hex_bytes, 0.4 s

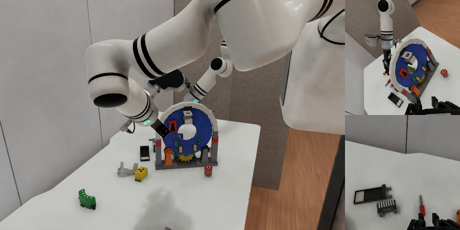R -29 457 1009, -62 78 2, 4 0 100, 20. L -31 288 638, 19 59 78, 68 49 -54, 25. Camera 515, 0 37 93, 100 0 0

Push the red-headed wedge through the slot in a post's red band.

7E28188787E2824804B208008008008008008009CC
